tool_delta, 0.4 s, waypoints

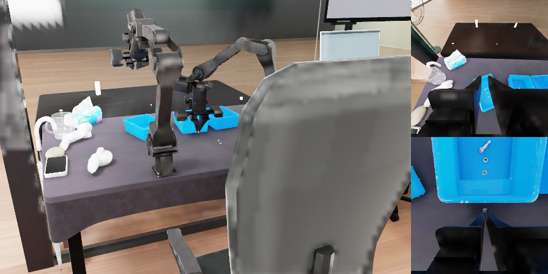R -29 493 1393, -6 98 18, 95 0 31, 2. L -265 242 1385, -29 64 71, 93 1 37, 12. Camera 521, 0 35 94, 100 0 0

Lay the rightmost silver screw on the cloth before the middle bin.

R497500510500500500498 L500500500500500500501
